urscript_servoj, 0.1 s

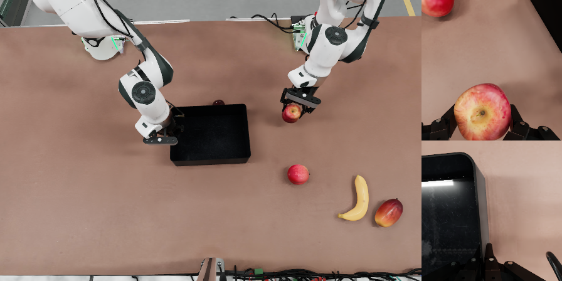R joints 25 27 11 -115 -3 144 39, 492 -152 71, 1 5 -100, -1 -100 -5, 5. L joints -23 -4 -3 -162 -7 175 7, 404 347 94, 25 -13 -96, -42 -91 1, 67. Camera 863 31 1046, -34 -2 -94, 0 100 -2
servoj([0.4425, 0.4627, 0.1886, -1.9995, -0.0500, 2.5060, 0.6735]) # right
rq_move(242) # right
servoj([-0.3992, -0.0681, -0.0550, -2.8353, -0.1289, 3.0539, 0.1200]) # left
rq_move(65) # left

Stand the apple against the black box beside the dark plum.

servoj([0.4411, 0.4765, 0.1894, -1.9984, -0.0484, 2.5151, 0.6694]) # right
rq_move(255) # right
servoj([-0.2968, -0.1343, -0.3355, -2.8819, 0.1164, 3.0426, -0.3100]) # left
rq_move(178) # left
